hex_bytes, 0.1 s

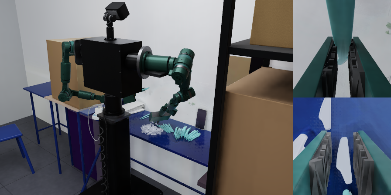R 76 898 1896, -18 71 68, 96 0 26, 18. L -25 619 1872, 98 -20 8, 22 94 -28, 10. Camera 920, 0 34 94, 100 0 0

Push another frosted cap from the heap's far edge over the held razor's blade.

8098087FD801803810D94800800800800800800FFF
